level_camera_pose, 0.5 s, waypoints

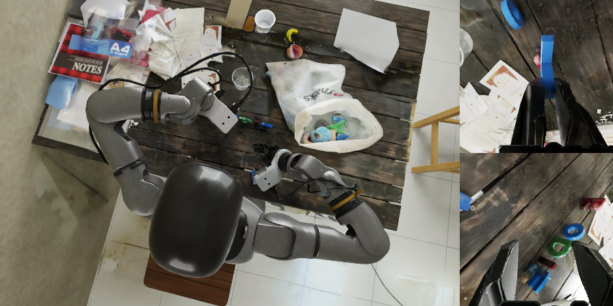R 81 698 112, -55 76 34, -50 -63 59, 45. L -60 657 227, 3 99 14, -66 13 -74, 9. Camera 800, 0 99 16, 100 0 0
R520675278445576534450437559045 L485664307503599514434513426009

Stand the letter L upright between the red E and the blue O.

R526686269452587508478479595046 L488674314478597508469501405000
